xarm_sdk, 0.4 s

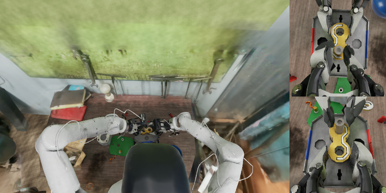R 431 -34 120, -10 89 -44, 99 11 0, 42. L 426 13 147, 13 -70 -70, -98 -18 0, 16. Camera 78 20 1211, 49 -1 -87, 1 -100 2
right.set_servo_cartesian([430.7, -34.1, 119.9, -179.6, -63.9, 96.1])
right.set_gripper_position(298)
left.set_servo_cartesian([425.8, 12.8, 146.8, -179.8, -45.2, -79.9])
left.set_gripper_position(116)

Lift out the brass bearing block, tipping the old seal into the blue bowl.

right.set_servo_cartesian([430.5, -33.1, 121.4, -179.6, -60.5, 95.6])
right.set_gripper_position(0)
left.set_servo_cartesian([426.0, 12.9, 146.9, -179.9, -45.1, -79.7])
left.set_gripper_position(240)
